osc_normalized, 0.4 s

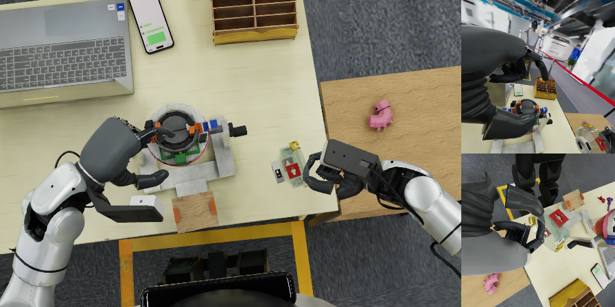R 283 -204 217, -25 91 -33, 80 1 -60, 3, tips 63 101 100, 62 112 138, 46 91 76, 21 106 83, 1 113 79. L 335 45 353, 13 -76 -64, -80 30 -52, 59, tips 62 -89 116, 60 -152 127, 32 -104 59, 13 -114 66, -8 -116 61. Camera 140 -43 1233, 20 -2 -98, -12 -99 0

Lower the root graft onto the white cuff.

[-0.033, 0.501, 0.399, 0.605, 0.219, 0.237, 1.00, 0.000, 0.000, 0.000, 0.000, 0.000, 0.000, 0.000, 0.000, 0.000, 0.000, 0.000, 0.000, 0.000, 0.000, 0.000, -0.209, -0.036, 0.150, -0.193, -0.130, -0.203, -0.25, 0.002, 0.010, 0.004, 0.001, -0.007, 0.000, 0.000, 0.000, 0.000, 0.000, 0.000, 0.000, 0.000, 0.000, 0.000]
